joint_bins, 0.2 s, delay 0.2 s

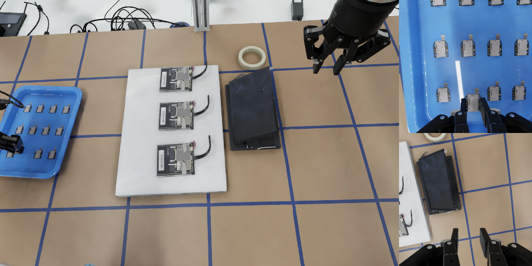R joints 90 -89 85 -88 -91 10, 512 -250 358, 0 -2 -100, -17 -99 2, 34. L joints -51 -108 -114 -48 90 43, 492 597 50, 0 0 -100, -8 -100 0, 24. Camera 188 -11 778, 42 4 -91, -2 -100 -5

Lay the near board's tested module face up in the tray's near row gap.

128 128 128 128 128 128 100 128 128 128 128 128 128 0
